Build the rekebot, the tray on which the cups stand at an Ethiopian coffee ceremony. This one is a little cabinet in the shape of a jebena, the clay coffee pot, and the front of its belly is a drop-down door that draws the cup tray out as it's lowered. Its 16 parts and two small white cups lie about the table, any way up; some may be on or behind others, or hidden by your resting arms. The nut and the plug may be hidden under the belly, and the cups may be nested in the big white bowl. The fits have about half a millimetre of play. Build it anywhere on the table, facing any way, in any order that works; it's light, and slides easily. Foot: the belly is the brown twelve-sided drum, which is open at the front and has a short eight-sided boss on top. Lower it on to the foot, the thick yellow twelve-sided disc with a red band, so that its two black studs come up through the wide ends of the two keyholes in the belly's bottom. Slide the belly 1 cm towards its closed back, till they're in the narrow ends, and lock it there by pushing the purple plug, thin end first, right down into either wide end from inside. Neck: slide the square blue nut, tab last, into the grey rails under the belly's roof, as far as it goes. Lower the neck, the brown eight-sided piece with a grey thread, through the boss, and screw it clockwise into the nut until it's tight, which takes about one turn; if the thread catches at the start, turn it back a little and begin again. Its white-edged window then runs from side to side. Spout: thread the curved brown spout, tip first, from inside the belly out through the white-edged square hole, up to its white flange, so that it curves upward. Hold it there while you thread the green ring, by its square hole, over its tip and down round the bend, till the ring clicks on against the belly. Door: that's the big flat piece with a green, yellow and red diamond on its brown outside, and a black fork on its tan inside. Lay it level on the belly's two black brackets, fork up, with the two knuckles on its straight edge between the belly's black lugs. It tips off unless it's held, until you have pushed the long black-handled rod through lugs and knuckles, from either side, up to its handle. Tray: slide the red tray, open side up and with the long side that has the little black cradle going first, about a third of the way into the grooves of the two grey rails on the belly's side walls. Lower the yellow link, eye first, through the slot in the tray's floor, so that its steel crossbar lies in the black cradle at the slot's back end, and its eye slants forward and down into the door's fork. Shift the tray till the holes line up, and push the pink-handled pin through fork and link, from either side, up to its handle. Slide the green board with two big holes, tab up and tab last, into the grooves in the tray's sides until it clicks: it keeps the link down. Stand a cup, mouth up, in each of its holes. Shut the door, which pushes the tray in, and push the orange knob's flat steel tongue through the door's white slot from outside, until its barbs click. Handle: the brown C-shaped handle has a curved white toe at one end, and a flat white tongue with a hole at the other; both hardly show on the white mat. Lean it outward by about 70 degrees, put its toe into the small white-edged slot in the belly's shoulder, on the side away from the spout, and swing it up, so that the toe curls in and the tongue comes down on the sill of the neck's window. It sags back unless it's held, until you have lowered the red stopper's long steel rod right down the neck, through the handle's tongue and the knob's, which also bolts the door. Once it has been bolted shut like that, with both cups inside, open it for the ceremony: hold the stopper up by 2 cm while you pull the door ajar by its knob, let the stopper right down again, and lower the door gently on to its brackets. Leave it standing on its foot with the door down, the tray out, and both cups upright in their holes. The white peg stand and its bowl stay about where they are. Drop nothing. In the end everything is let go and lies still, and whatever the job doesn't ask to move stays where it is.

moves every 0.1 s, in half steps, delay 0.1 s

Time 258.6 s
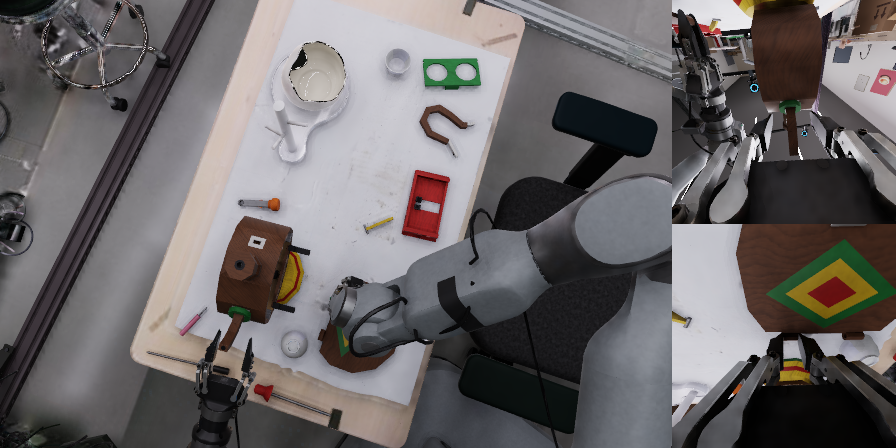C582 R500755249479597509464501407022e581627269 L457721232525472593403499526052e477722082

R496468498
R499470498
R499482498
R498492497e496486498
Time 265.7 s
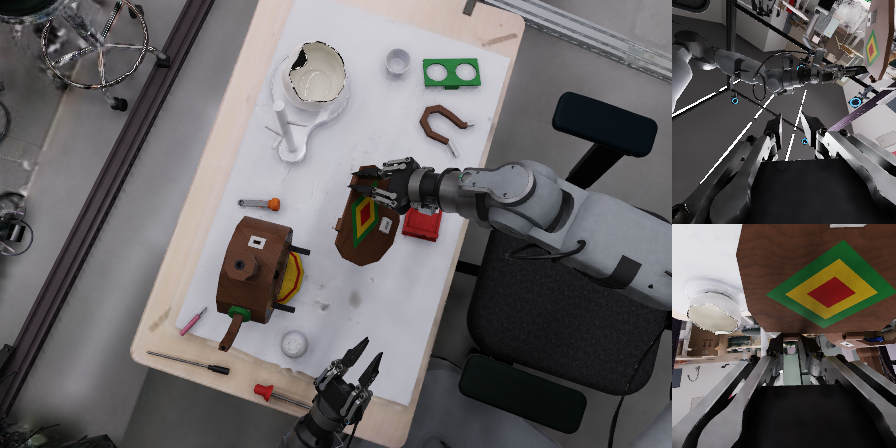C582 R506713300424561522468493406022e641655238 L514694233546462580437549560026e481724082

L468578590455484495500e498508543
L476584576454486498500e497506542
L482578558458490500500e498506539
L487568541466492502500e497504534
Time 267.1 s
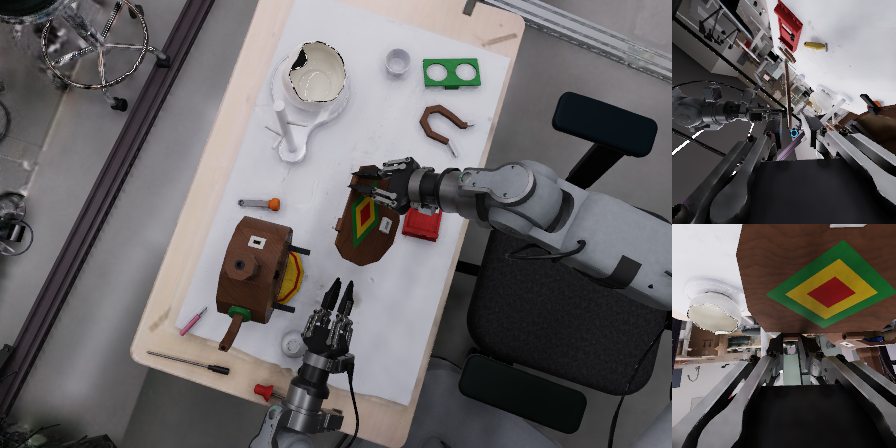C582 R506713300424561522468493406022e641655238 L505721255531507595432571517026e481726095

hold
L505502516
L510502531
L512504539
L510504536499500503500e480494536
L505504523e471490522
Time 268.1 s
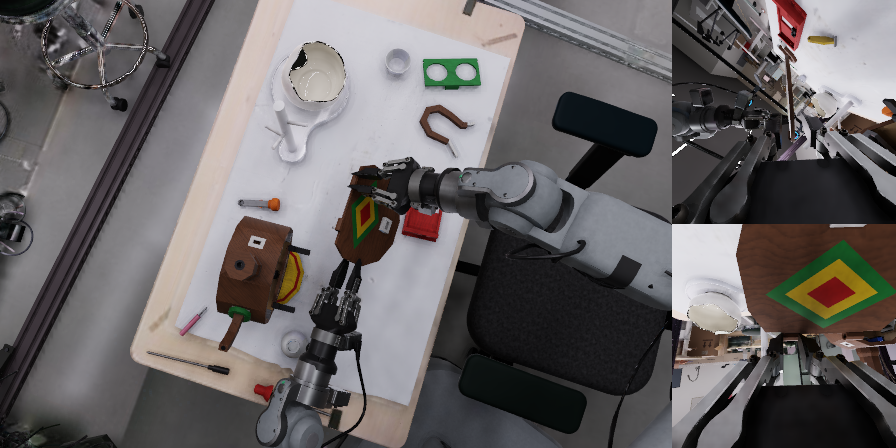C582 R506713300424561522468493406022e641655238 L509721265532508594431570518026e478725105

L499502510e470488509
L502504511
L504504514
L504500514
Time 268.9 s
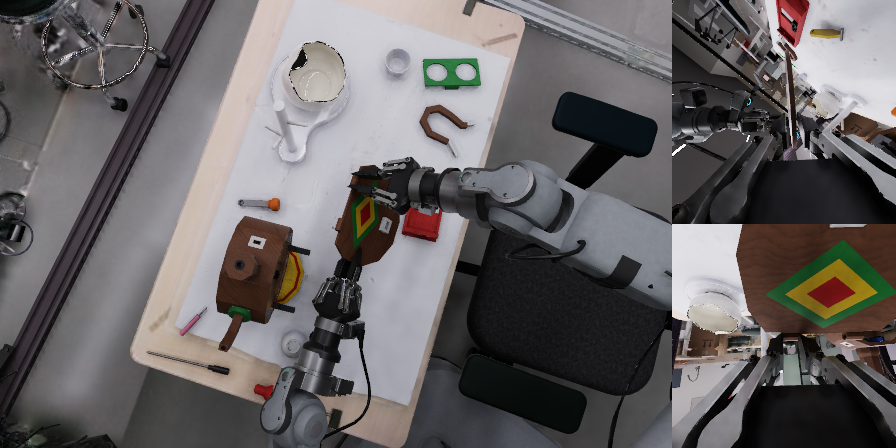C582 R506713300424561522468493406022e641655238 L510721270531507595431570517011e473723110

L500500500500500500495
L500500500500500500495
L499500498500500500495
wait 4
R500500500500500500515
R500500500500500500515
R500500500500500500512
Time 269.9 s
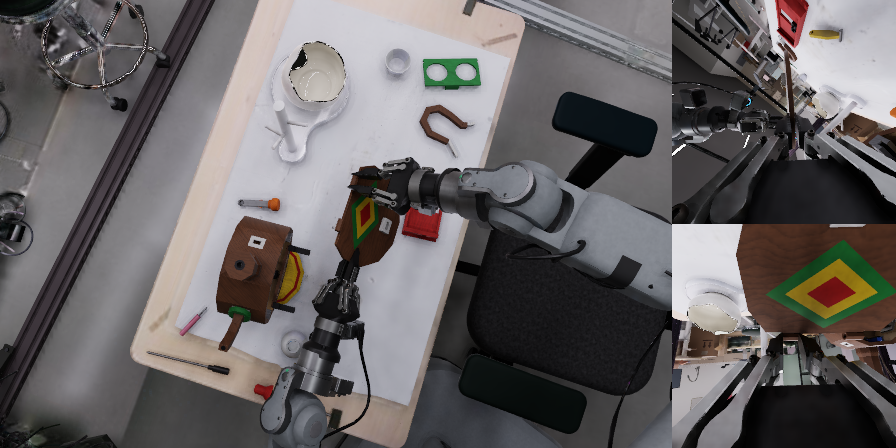C582 R506713300424561522468493406027e641655238 L510722270531507595431570517006e472723109

hold
hold
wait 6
R510492497
R518486496
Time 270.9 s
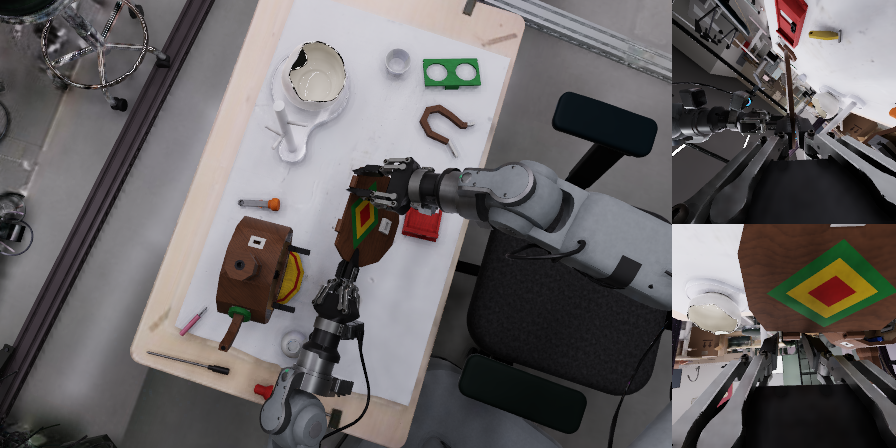C582 R507713300424561522468493406034e642655237 L510722270531508595431570517006e472722109

R521482492
R523482491 Le480490503
R520484490e515492482 Le476488503
R518484491e515484482
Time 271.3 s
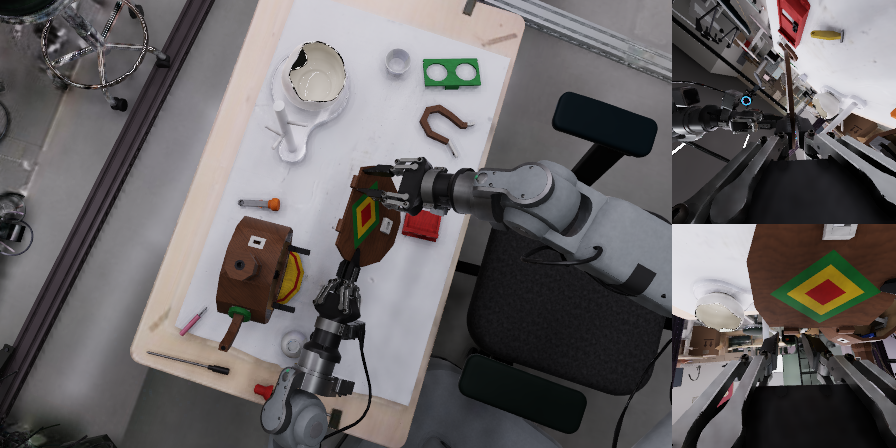C582 R511710299424561522468493406034e644657233 L510721270531507595431571518006e471722109

R522484489
R524484490
R523484491 Le480490503
R518486491e515482482 Le479488504
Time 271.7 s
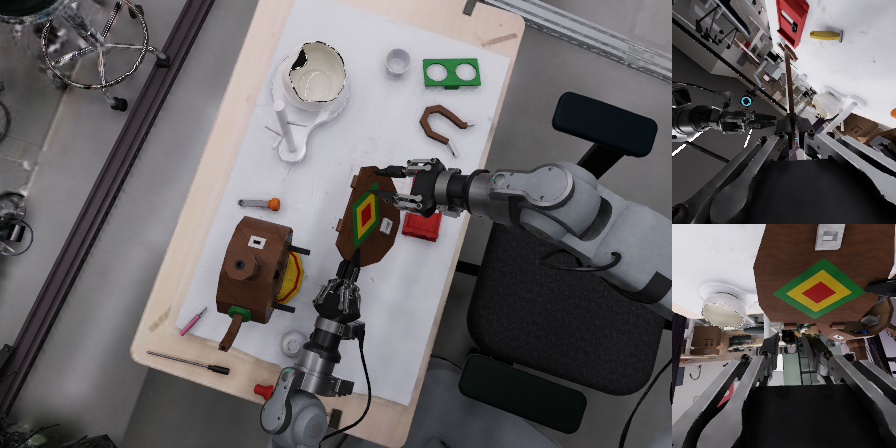C582 R515706297424561522468493406034e647656229 L510721270531507595431570518006e469721110

R520492488e517476478
R525498483501500502500
R526500482
R525498483
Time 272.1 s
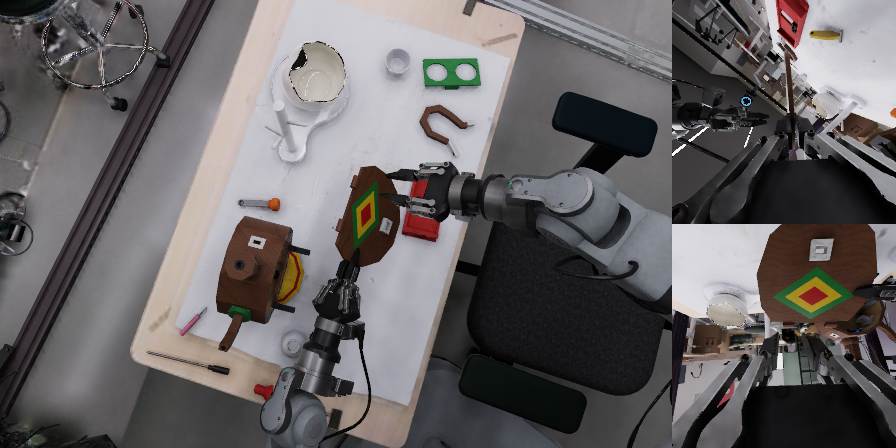C582 R520705295423560522467493406034e650654224 L510722270532507595431570518006e467720110

R519496486e515476475 Le482490504
R520502483501500502500e515470475 L500502500495498484495e489494502
R523510479501500502500 L503502501490498471495
R524514478499500503500 L501502502488498465495
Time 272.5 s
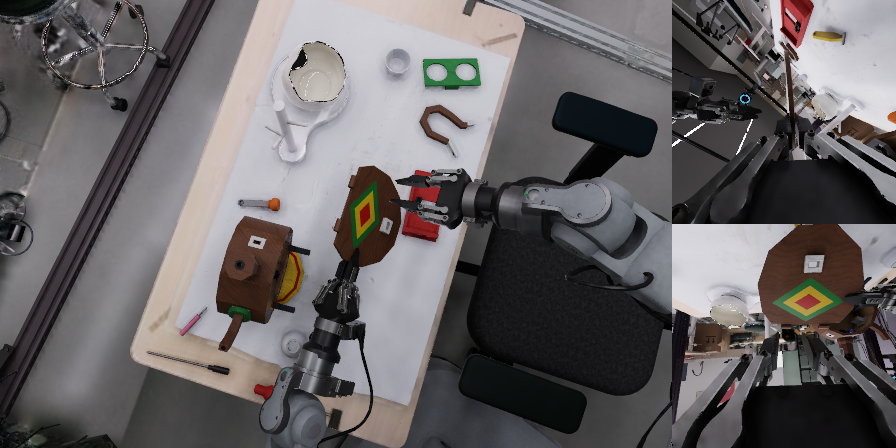C582 R524704293422558523467494406034e653651218 L510722270531507595437576515006e466719110

R520510479 L498500501489496462495
R520510479501498502500 L496502500488496465495
R518510480e511480472 L500502500488498465495e509504499
R520512479499500503500e510480470 L497500502488496465495e504502500
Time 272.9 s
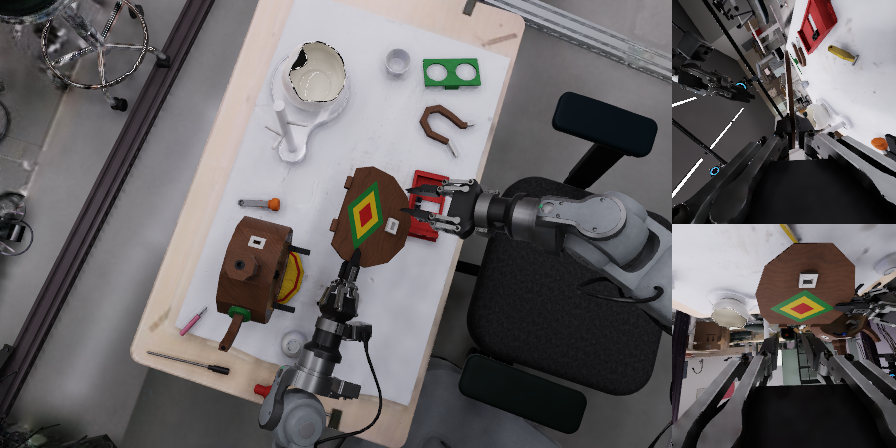C582 R529706289421557523468494405034e656650211 L510722270532507595459591507006e470721110

R521512478 L496502500488496465495
R523512477499500503500 L498500501487498463495
R520510479 L500500500489498467495
R519512481499500503500 L498498501490496469495
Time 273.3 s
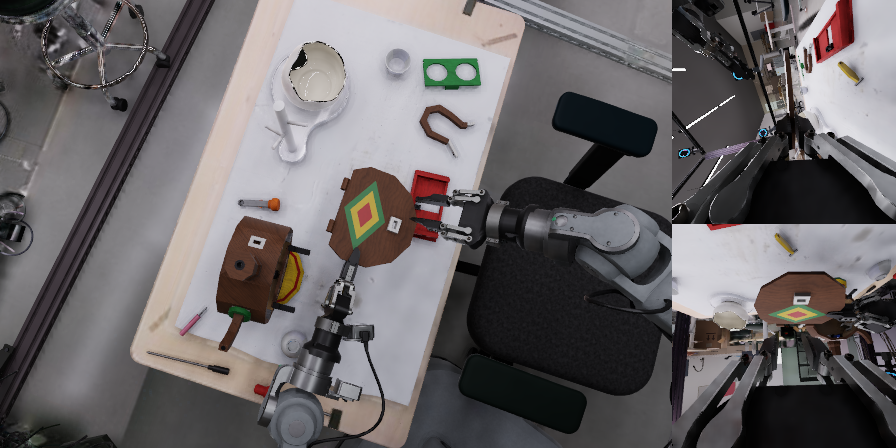C582 R533707285420555524468494406034e658648205 L510721270532508595484599497006e472723109

R518510480 L500502500488496465495e502500499
R523512479499500503500 L500498500489498462495e496498500
R521510478 L499502498488498465495
R521512480501500502500 L498504501489498467495
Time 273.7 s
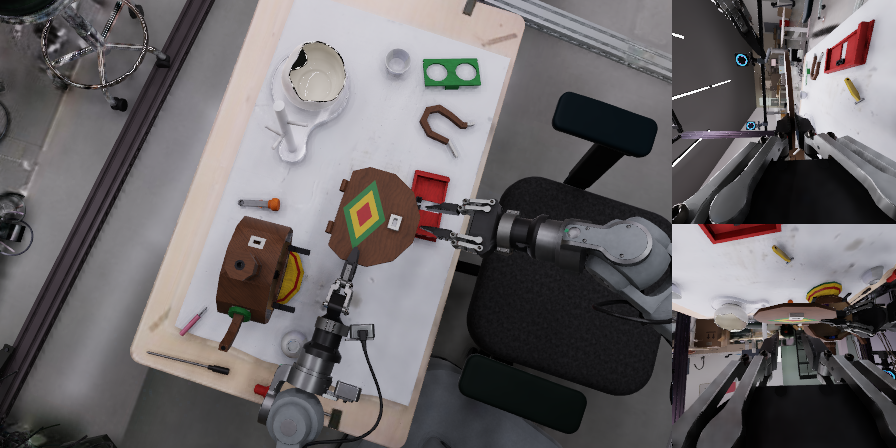C582 R538709282419553524468494405034e659647199 L510721270532508595511599489006e474723109

R518510480 L498500501489496467495
R520510479499500503500 L498500501488496465495e499500498
R520510479 L498498501489496462495e493498500
R521512478499500503500 L500500500488498465495
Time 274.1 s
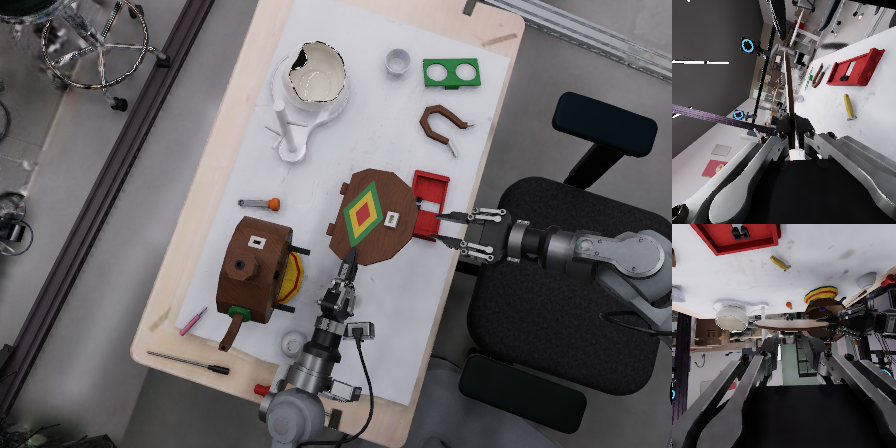C582 R542711279418551525468494405034e660647192 L510721270531507595537591481006e477725109

R518510480 L500502500489498467495
R501514490 L498500501491496470495
R481514500 L497500499492496475495e492498498
R472514503 L497500499493498474495e483494499
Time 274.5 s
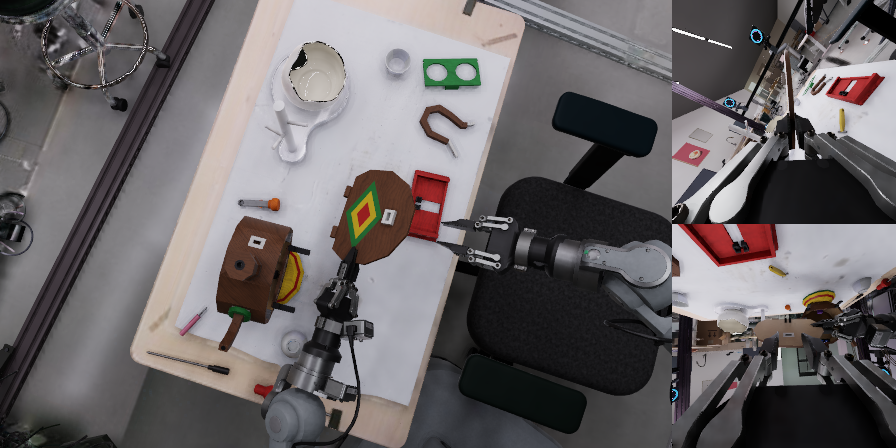C582 R544713277417551525468494406034e660646189 L510721270531508595557578475006e479725109

R472516503 L500498500493500476495
R474516504 L501500502492498475495
R475516506 L500498500492498472495
R480514505 L500498500493498476495e490496499
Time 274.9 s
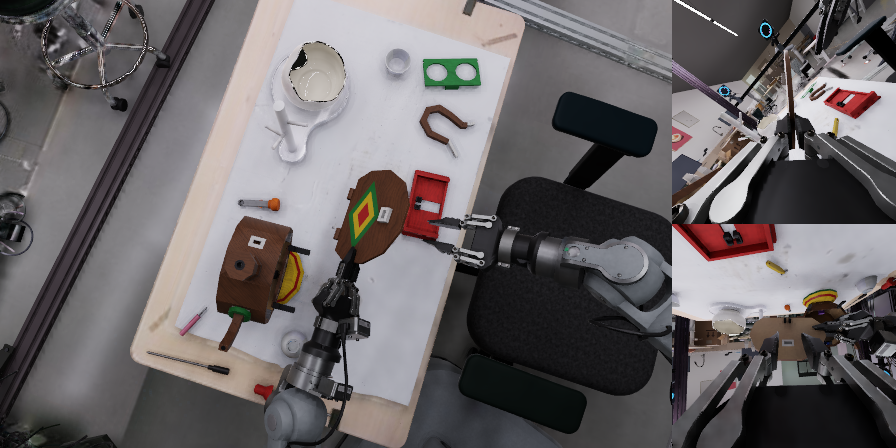C582 R538716278417550525468494405034e660648195 L510721270532508594571564471006e478725109

R479514504 L497500502493496476495e483494499
R477516505 L500500500493498476495
R474516504 L502500499492498475495
R474516507 L500500500492498475495
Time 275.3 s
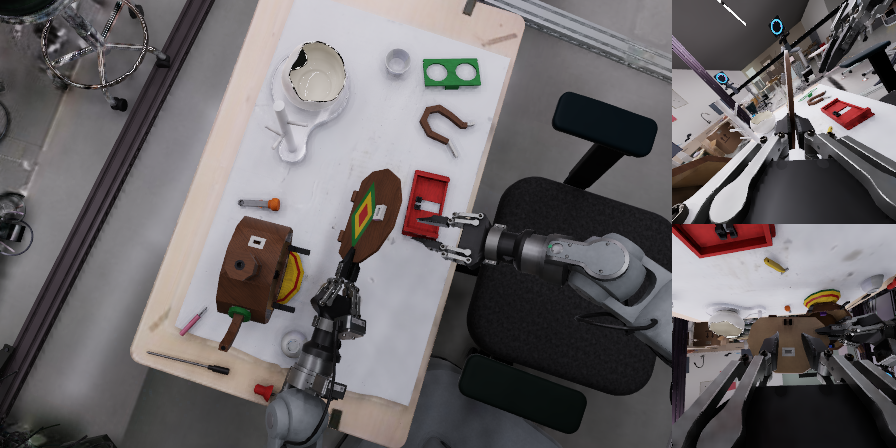C582 R534719279417551525468494405034e659650200 L510721270531508595582548469006e478725109

R475514506 L498496501493498474495e493498500
R477514505 L498496501494498475495e486496499
R479514504 L500502500493498481495
R485508502 L500502500495498489495
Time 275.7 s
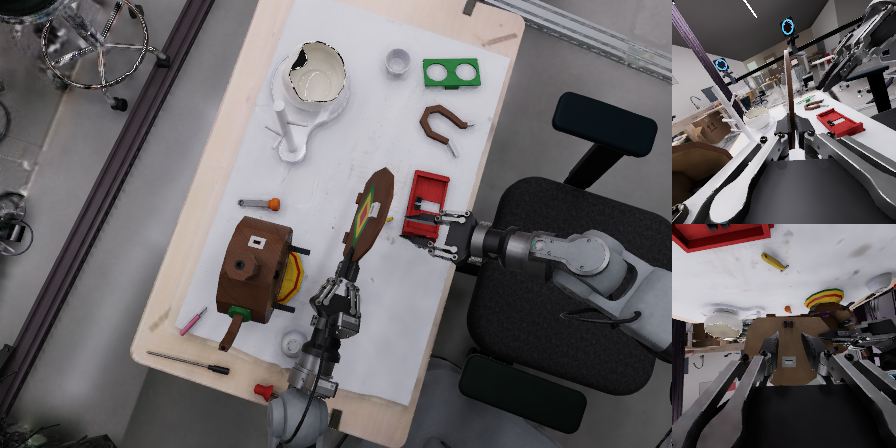C582 R529722280417551525468494405034e657651207 L509721270532508595590528468006e478725108

R488508503
R486510504 L498494501e475490501
R485510502 L498496501e469488503
R487508501
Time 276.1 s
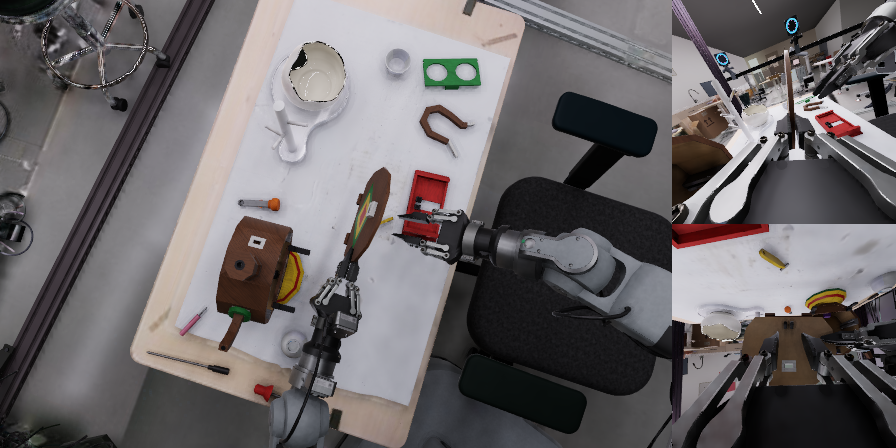C582 R526723281417551524468494405034e656652210 L509721270531508595591526468006e476724108

R488508503 L504496500
R488506503
R489506502 Le476490503
R491506501 Le472488503
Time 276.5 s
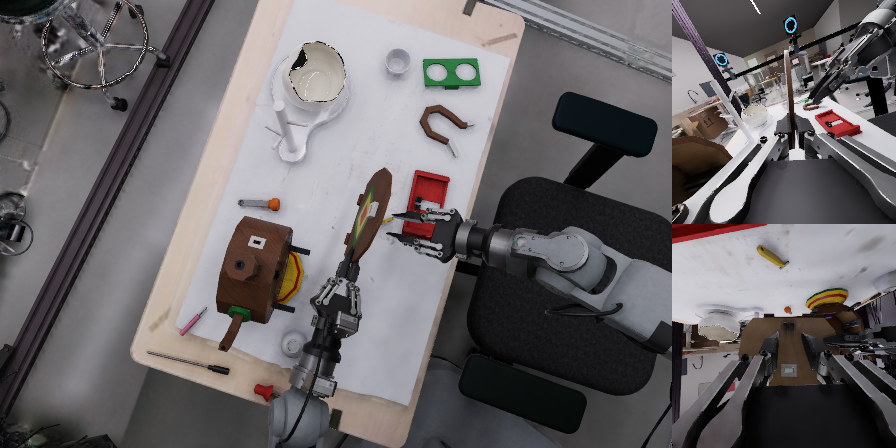C582 R524724282417551524468494405034e655652213 L509721270531508595591526468006e474723109

R492506502
R492506502 L502496499
R491506501
R491506501 L500496500e482490504
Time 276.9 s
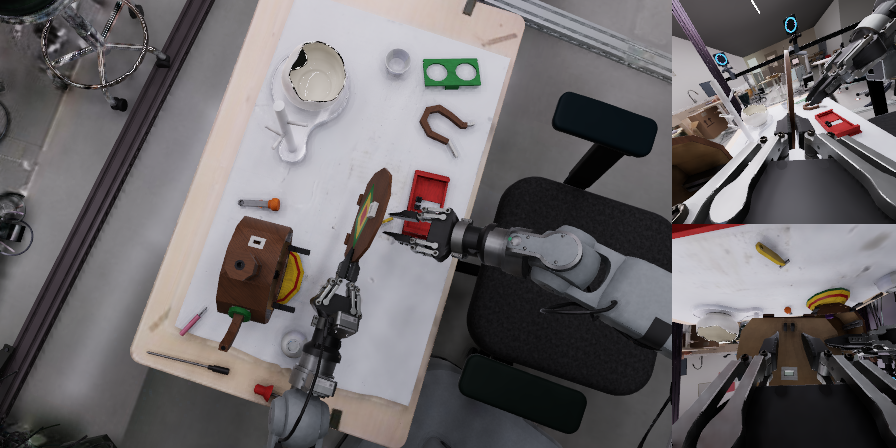C582 R523725282417551524468494405034e654652215 L510721270531508595591527468006e471722109

R491506501 L501496502e479488504
R492506502
R492506502
R492504502
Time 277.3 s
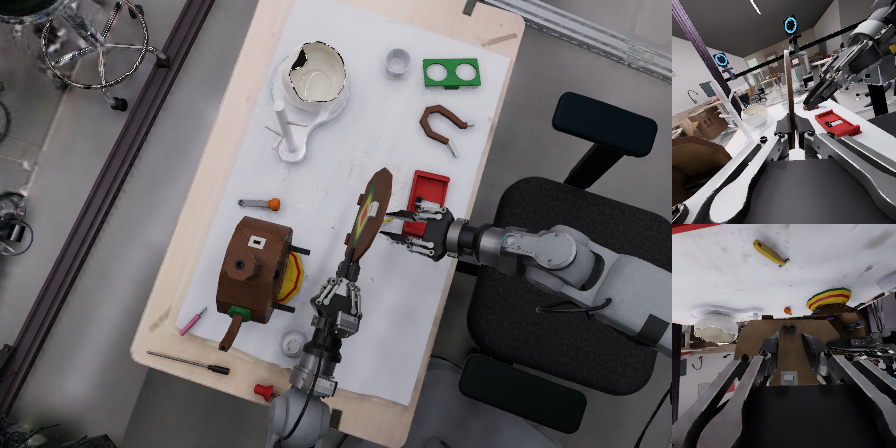C582 R521726283417551524468494405034e654653217 L510721270531508595591527468006e468721109

R491504501
R493504500 Le483490503
R497502499 Le483490503
hold
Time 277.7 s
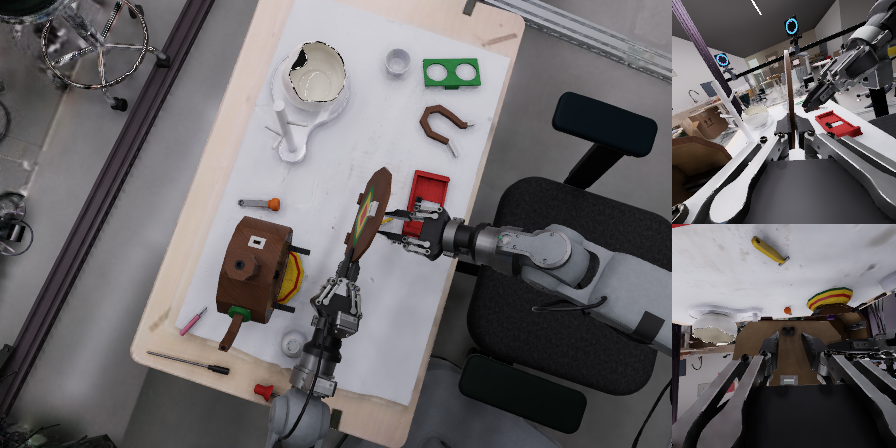C582 R520727283417551524468494405034e653653219 L510721270531507595591526468006e467720110

hold
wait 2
R494504501
R490506503
R489506505499500503500
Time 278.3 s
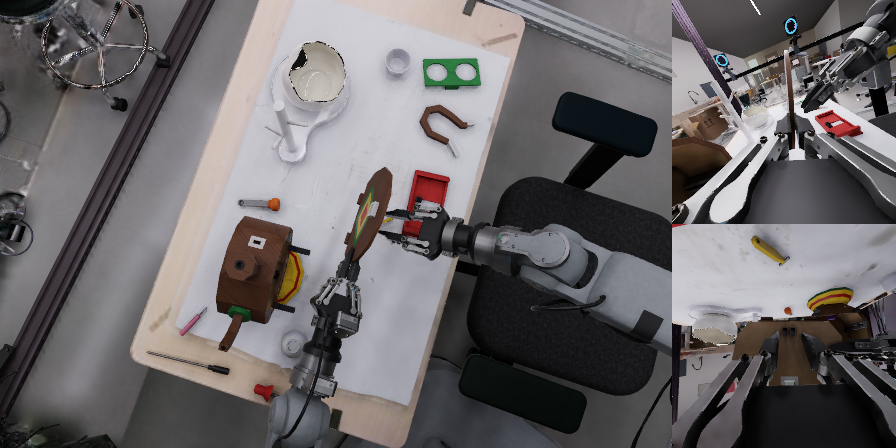C582 R519727283417551524468493405034e653653219 L510721270531507595591527468006e466719110

R490506503
R492508502
R490504503
R490504503
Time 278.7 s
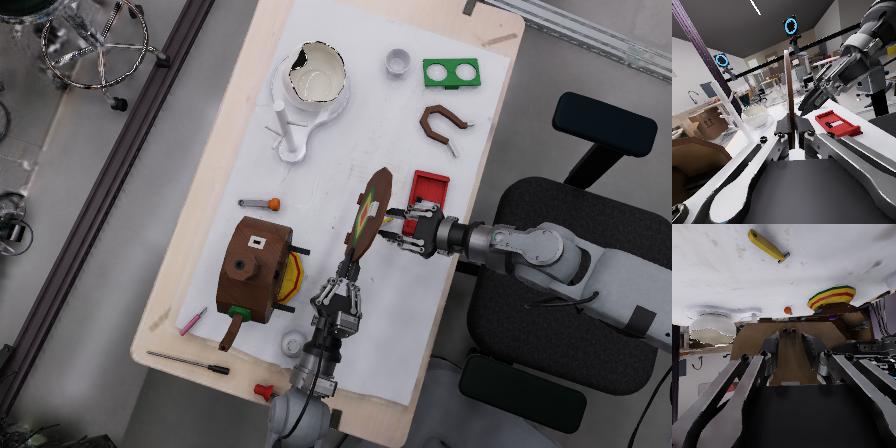C582 R517728284417550524468493406034e651653222 L510721270531507595591527468006e466719110

R494504501
R496504500
R494504501
R492504502
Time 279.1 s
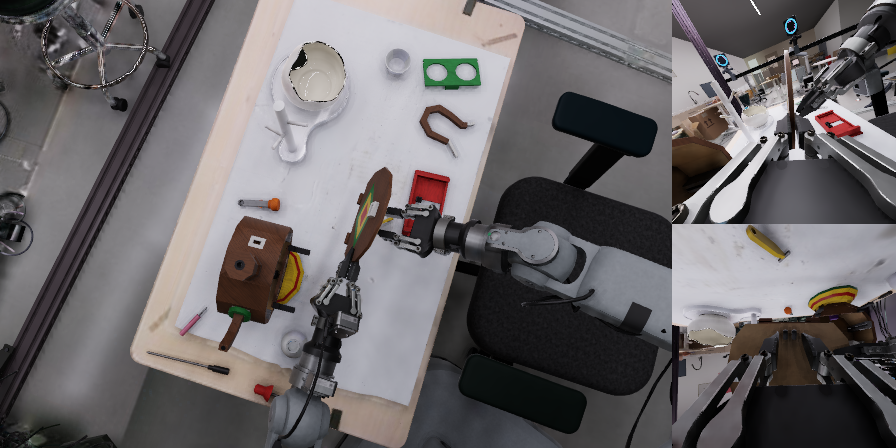C582 R516729284417550524468493406034e650653224 L510721270531507595591527468006e466719110

R492506502
R492506502
R491506501
R491504501
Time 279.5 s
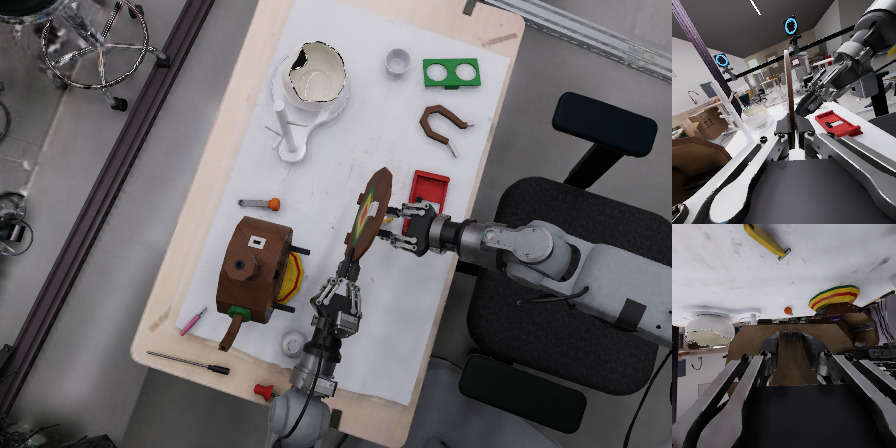C582 R514730285417550524468493406034e649653226 L510721270531507595591527468006e466719110

R494504501
R498502501500500500465
R500500500500500500465
R500500500500500500476
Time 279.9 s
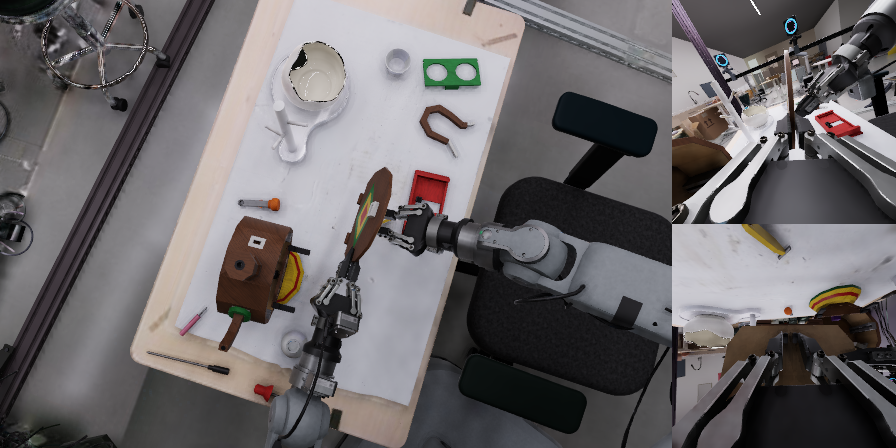C582 R514731285417550524468493405022e649653227 L510721270531507595591527468006e466719110

R500500500500500500481
R500500500500500500481
R500500500500500500481
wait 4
L500500500500500500521
L500500500500500500521
L500500500500500500517
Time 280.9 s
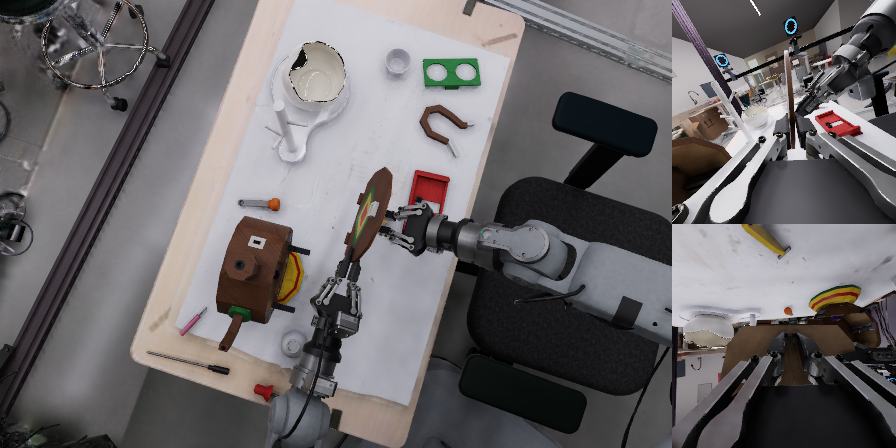C582 R514731285417550524468493405020e649653227 L510721270531507595591527468015e466719110

L500500500500500500505
hold
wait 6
L495500489
L493498476
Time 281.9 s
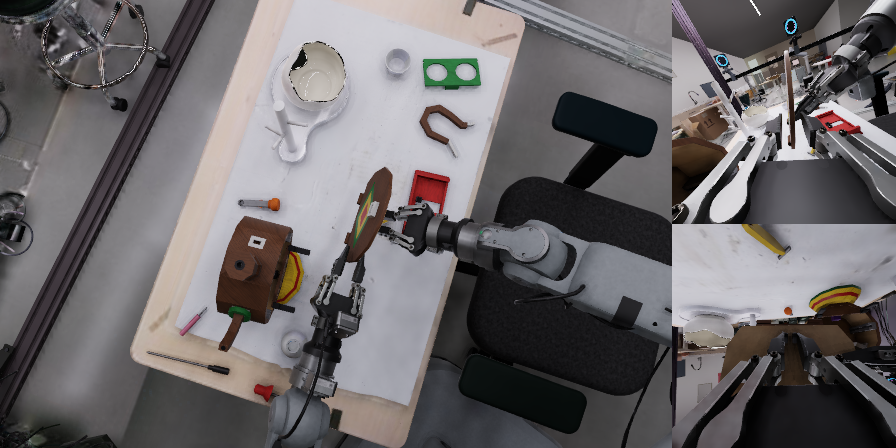C582 R514731285417550524468493405020e649653227 L510721270531507595591527468025e466719109

L491498470
L491498470
L491498473
L493500474496504505500
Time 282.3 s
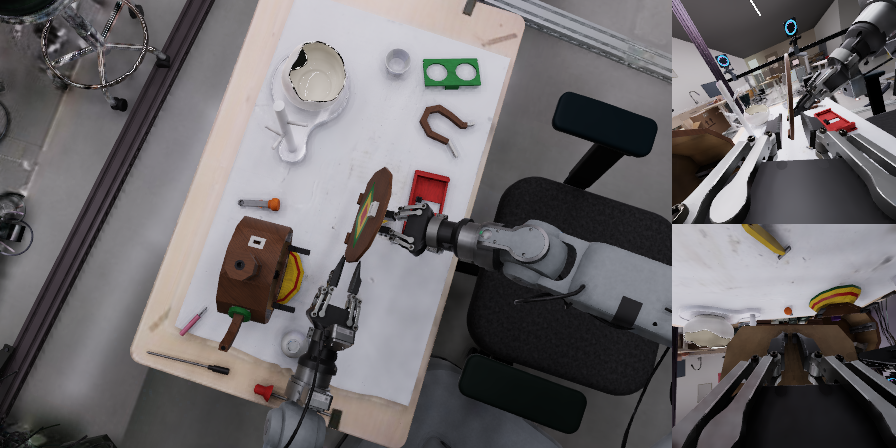C582 R514731285417550524468493405020e649653227 L508721264531507595591527468025e464718104

L492500472494506509500e470482481
L488498472493504511500
L492500472493504511500
R498502497492506502490 L495502473490508515500
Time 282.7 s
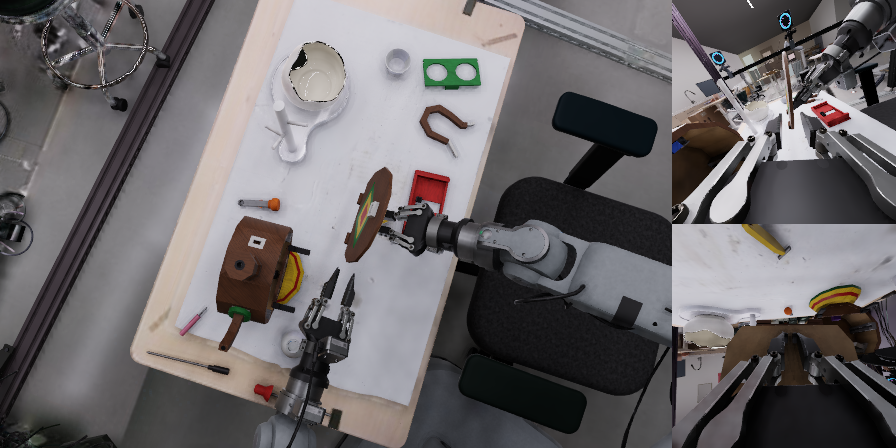C582 R514731285417550524468493405020e649653227 L505721259533513594588531465025e459715100

R495504491484512505490 L491506473488510519500
R493504488480514505490 L485502476486508520500
R495500491488510503490 L493502485491506512500
R493500492489508502490 L495500484494506513500
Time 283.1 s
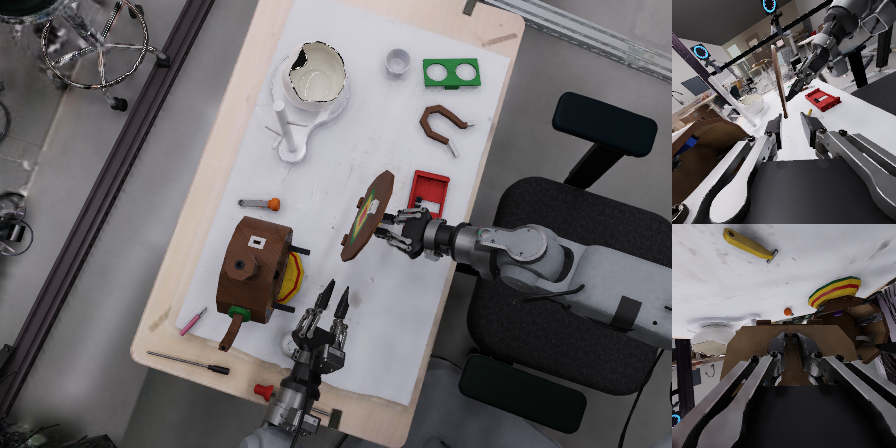C582 R513731284417550526461482410020e648654227 L503722254535525590582537457025e453710098

R494502490483512503490 L491510477490508518500
R493502488482514504490 L485508476486510520500
R492500491489508505490 L489502486492506514500
R492500491489508505490 L489502486492506514500
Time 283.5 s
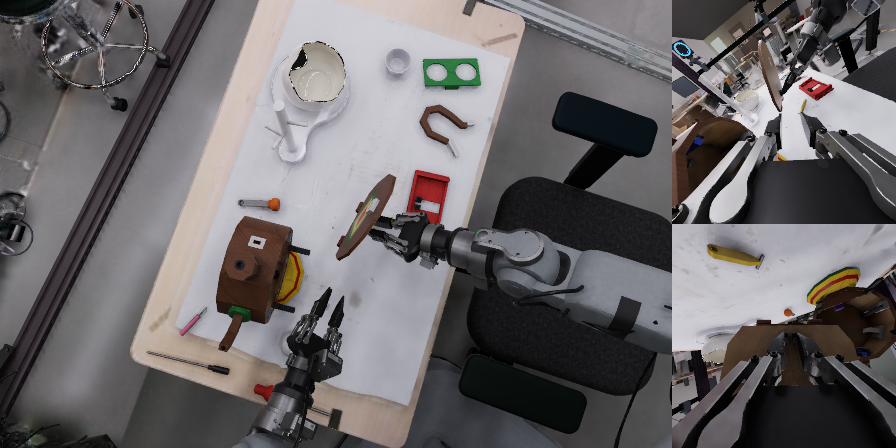C582 R512732283418551527454472416020e648655227 L501723250537535586575543450025e447705098

R493502492483512503490 L489514478487508517500
R493500488482514504490 L480508479488508519500
R494500490488510503490 L488506484492506514500
R494500490488508503490 L486508485492506514500
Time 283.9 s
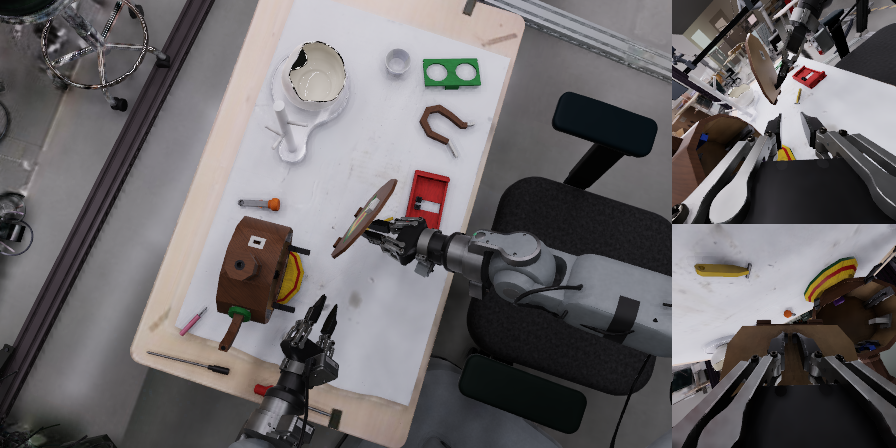C582 R511733281420552529447461425020e648656227 L497725246536546581567548443025e442699099

R492500491484512505490 L485512479489506516500
R491502489483512506490 L479510480488506519500
R492500491486508504490 L487508482490506515500
R494500494488510503490 L485510483489506513500
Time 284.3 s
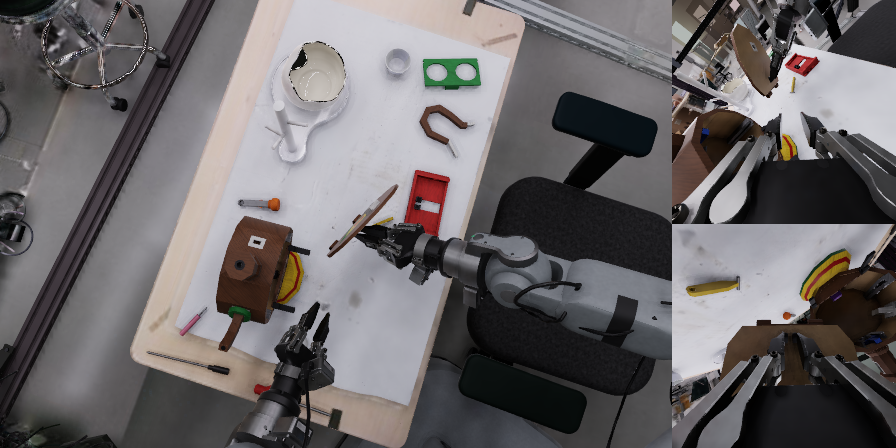C582 R510733280421553529443451434020e648657227 L495727243534555576560550437025e438695100

R492500491486512504490 L483514480489508516500
R490500487484512505490 L477510481488508519500
R492500491486510504490 L481510484489506516500
R492500491488510503490 L482510485490506515500
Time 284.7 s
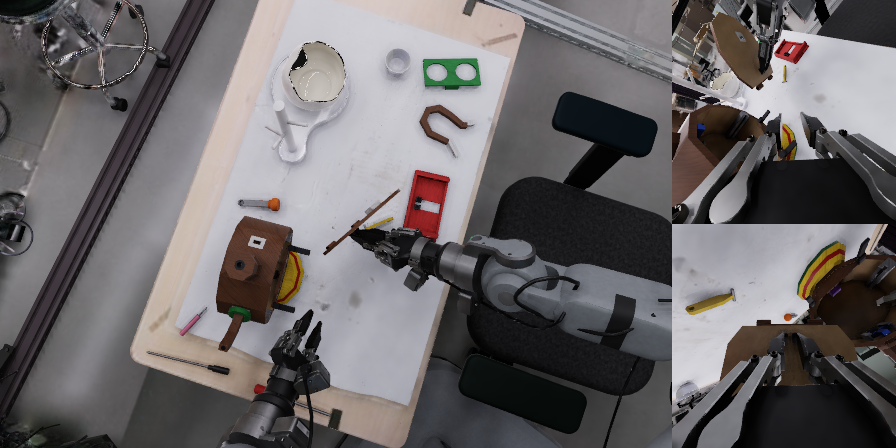C582 R509734278422555530439442446020e647658228 L491729239530566569550551430025e434688102

R492500491486510504490 L481514481489506516500
R491498489484510505490 L479514480489506516500
R491500494486510504490 L481510484490506515500
R490500492486510504490 L480512482489506516500
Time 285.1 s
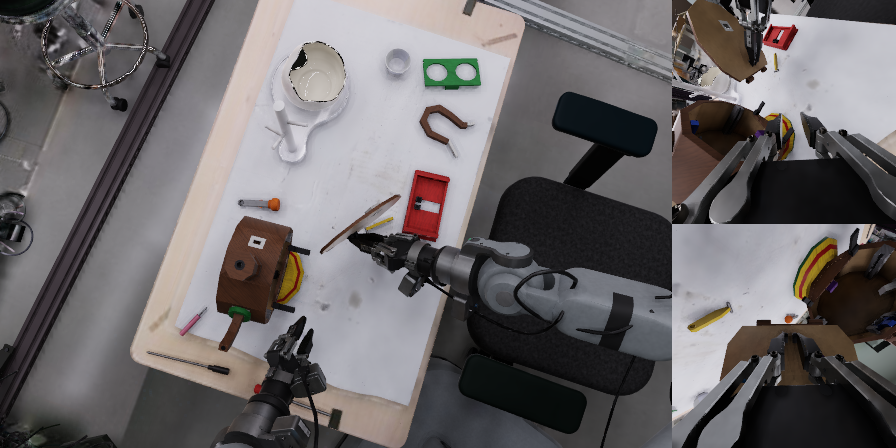C582 R508734277423556531436436457020e647659228 L487732236526573563542551425025e431683104

R492500491486512504490 L480512482489506516500
R492500491486512504490 L481512484489508516500
R491500489486510504490 L481514484490506515500
R492500491486510504490 L477512486490506515500
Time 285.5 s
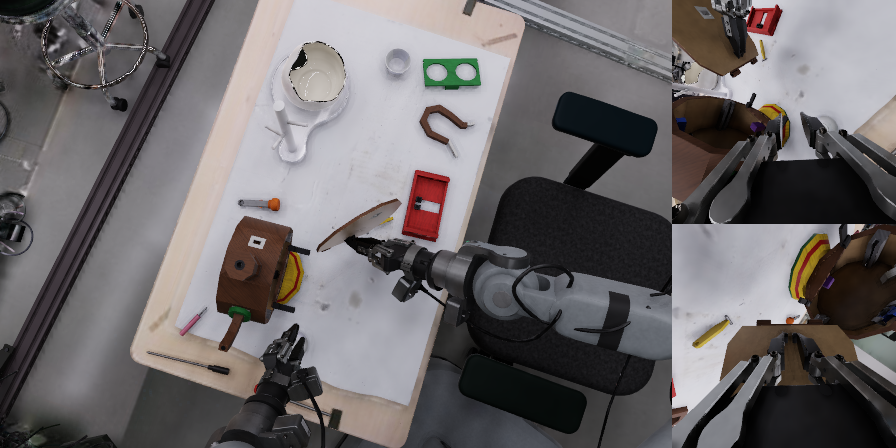C582 R507735275424558531435430472020e646660229 L483734232520580556531549419025e428677107

R492500491486510504490 L480514482489506516500
R492500491486510504490 L476512484489506516500
R493500492486510504490 L480514482489506516500
R493500492486512504490 L476514484489506516500
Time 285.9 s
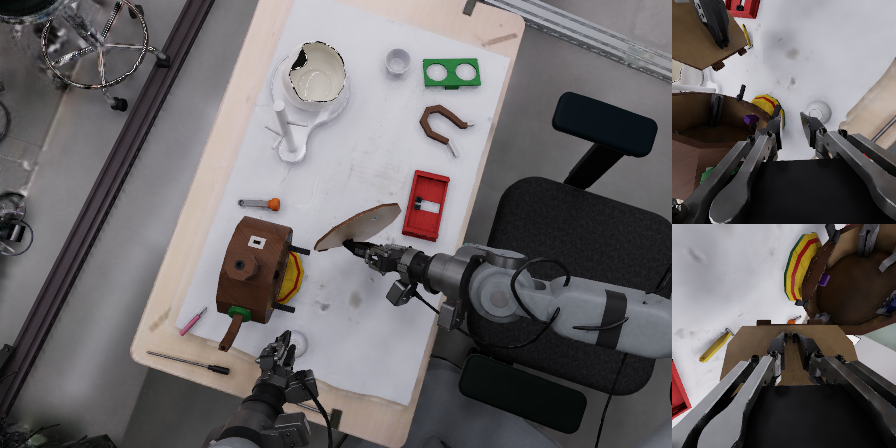C582 R506736274425559531435426483020e645661230 L479737229514586550523546414025e426672110

R493500492486512504490 L479514485489508516500
R491500489484510505490 L476514484489506516500
R492500491486510504490 L478514483489506516500
R495498496492506502490 L487508489494504509500
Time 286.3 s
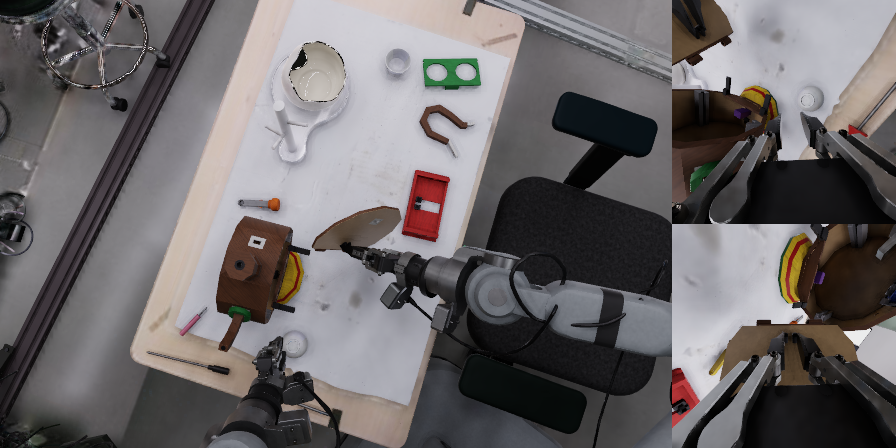C582 R505736272426560531436423498020e645662231 L475739226506590542514541410025e425667114

R494498494492506502490 L485508490494504509500e501500509
R493500492488510503490 L480514486489504513500e501498513
R492500491486510504490 L480514486489506513500
R492500491486510504490 L479512485490506515500
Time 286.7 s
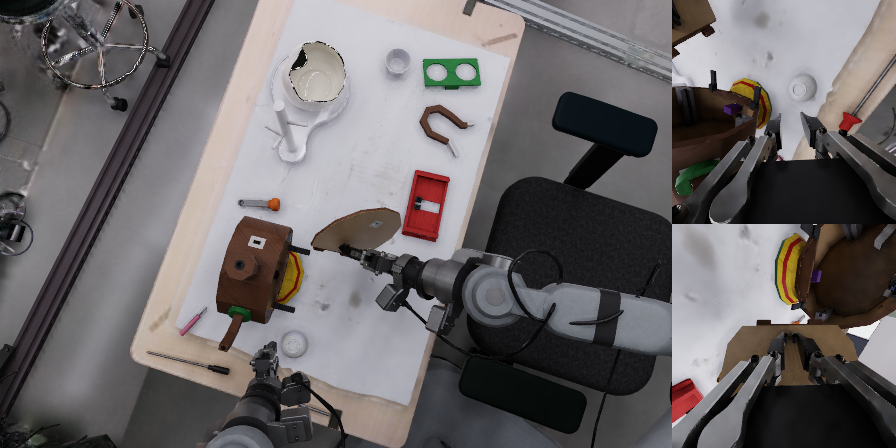C582 R504736271427562531438422508020e644663231 L471741223500593537507537407025e425665117

R497500495491506501490 L484510489493504511500
R496500493492506502490 L487510489494504509500
R494498494489508505490e498516497 L478514487491504512500
R492500491486510504490 L475514485490506515500
